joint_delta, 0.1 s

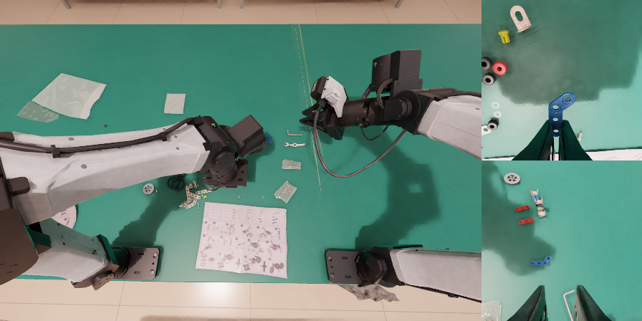R joints 5 89 56 -23 -43 -56, 353 -164 142, 35 71 -61, 93 -33 15, 22. L joints -52 106 70 -49 2 -48, 209 33 40, 3 -9 -100, -7 -99 8, 8. Camera 52 -3 556, 39 2 -92, 2 -100 -1

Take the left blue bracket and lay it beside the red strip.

R540495401701434589496 L603360414624656586492
